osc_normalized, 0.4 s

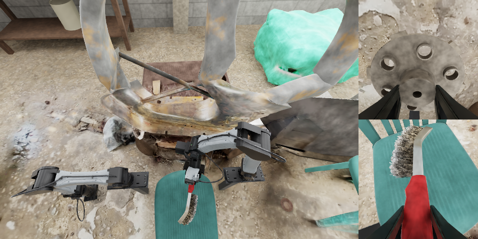R -27 -26 544, -67 13 -73, 27 96 -7, 31. L -20 602 232, 0 2 -100, 99 12 0, 42. Camera -160 48 1379, 52 -3 -86, -5 -100 0

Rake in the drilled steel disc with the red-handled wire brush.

[0.147, -0.111, 0.149, -0.058, -0.160, -0.155, 1.00, 0.147, -0.026, 0.340, 0.031, 0.000, -0.083, 1.00]
